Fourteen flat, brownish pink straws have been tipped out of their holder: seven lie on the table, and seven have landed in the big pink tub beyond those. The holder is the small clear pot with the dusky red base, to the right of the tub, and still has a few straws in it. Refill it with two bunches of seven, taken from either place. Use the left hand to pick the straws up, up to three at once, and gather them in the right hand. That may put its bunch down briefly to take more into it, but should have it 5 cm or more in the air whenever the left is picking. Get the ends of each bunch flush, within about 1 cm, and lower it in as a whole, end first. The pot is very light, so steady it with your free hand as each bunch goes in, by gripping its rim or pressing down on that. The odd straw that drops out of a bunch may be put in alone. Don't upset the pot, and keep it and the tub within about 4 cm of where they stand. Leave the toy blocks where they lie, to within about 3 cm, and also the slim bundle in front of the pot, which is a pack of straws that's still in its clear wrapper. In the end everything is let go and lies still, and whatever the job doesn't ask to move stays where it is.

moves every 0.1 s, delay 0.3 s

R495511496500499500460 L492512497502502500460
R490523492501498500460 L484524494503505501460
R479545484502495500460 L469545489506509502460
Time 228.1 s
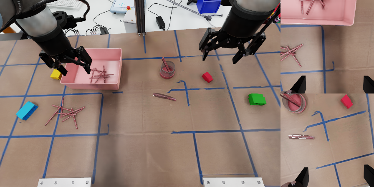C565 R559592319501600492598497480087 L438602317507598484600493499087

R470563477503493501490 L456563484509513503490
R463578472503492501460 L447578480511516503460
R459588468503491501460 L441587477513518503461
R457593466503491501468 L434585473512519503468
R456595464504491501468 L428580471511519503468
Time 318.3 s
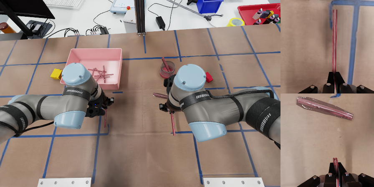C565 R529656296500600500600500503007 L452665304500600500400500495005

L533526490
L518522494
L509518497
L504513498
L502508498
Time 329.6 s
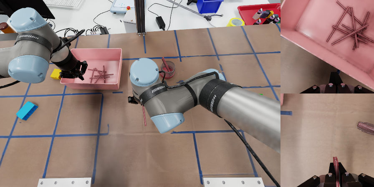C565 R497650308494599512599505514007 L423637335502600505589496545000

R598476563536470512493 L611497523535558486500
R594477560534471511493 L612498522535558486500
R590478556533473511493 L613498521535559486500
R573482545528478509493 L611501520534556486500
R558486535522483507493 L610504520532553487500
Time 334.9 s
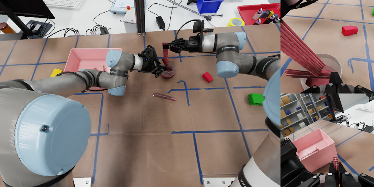C565 R523630375407527523532535588007 L528656357580557519523501403000

R501523491
R499525492
R497526492
R497528493
R497529494
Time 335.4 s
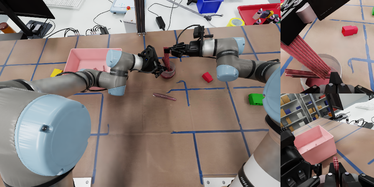C565 R524636373407528523532535588007 L528656357580557519523501403000

R497527495
R498525495
R498518496
R499512497
R499507498
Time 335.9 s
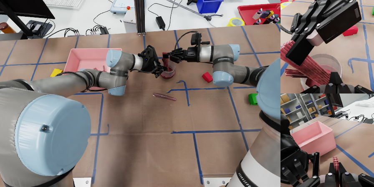C565 R524644371407528523532535588007 L528656357580557519523501403000

R500504499
R500502499
hold
hold
hold
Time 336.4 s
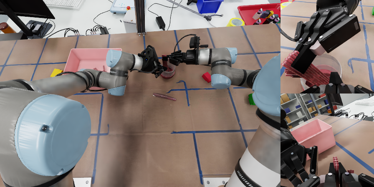C565 R523647371407528523532535588007 L528656357580557519523501403000

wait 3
R500500500500501500514
R501500500500501500509
R501500500500500500509
R502500500500500500509
R508496498
R513493497
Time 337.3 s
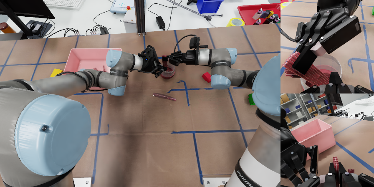C565 R523647371407527523532535588014 L528656357580557519523501403000

R523486492500501498500
R531482488501502497500
R542479470501511484500
R552478452501519472500
R561476434501528460500 L499495500
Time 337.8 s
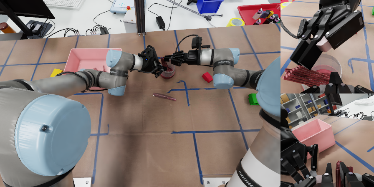C565 R527646370407528523533535588016 L528656357580557519523501403000

R567475422501534452500 L499490499
R554484414494537451500 L490476498499499501500
R540494408487538454500 L481462496
R512510404475539461500 L456461495493494518500
R488523401466539468500 L432466494487490534500
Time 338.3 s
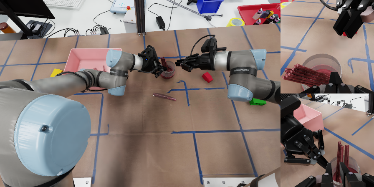C565 R543640352430558542562518577016 L528655357580558519523500403000

R471532399460540474500 L409476493479485554500
R460538397456541477500 L392483490474481567500
R457538401457539480500 L382486488473479569500
R456535406459537481500 L376486485473478566500
R464528424467530484500 L373485486479477548500
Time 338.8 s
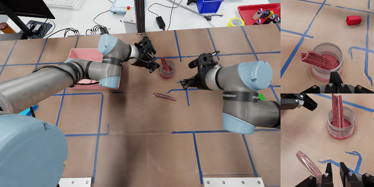C565 R542646323474590536591510541016 L511648357556581516533496406000

R471522439473523487500 L373486488486476531500
R481514460483515491500 L374487490492474517500
R489507476490509495500 L373490492496473508500
R494503488495505497500 L374493491498472504500
R497501495497502499500 L374495491499472502500
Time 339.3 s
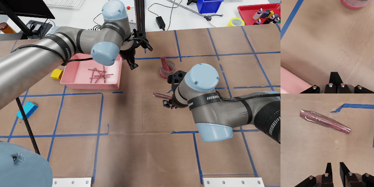C565 R531656299497600504600503507016 L474645353504600501556499417000

R498500498 L381495492500474501500
L387496492501475500500
L408496493501480500500
L427497494501484500500
L452497496500489500500
